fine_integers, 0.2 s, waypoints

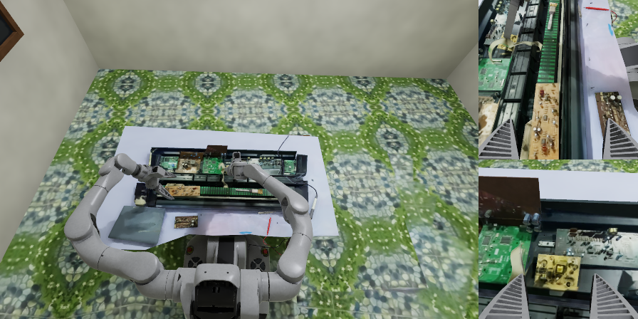R 697 -30 93, 53 10 -84, 10 -99 -6, 89. L 516 295 185, 7 -54 -84, -100 -4 -6, 118. Camera -102 -48 1416, 55 -1 -84, 2 -100 2
69660,-2969,9331,-29341,-1196,-8442,8937,51613,29494,18520,19367,-19060,6387,11822

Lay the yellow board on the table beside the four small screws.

69535,-2866,9209,-29357,-1190,-8372,9006,51624,29489,18546,19378,-19056,6402,11993
